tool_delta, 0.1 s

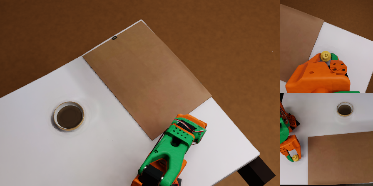R 135 830 329, 25 88 40, 85 0 -53, 23. Camera 859, 0 89 45, 100 0 0

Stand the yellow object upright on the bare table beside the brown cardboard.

R508499494500501500485
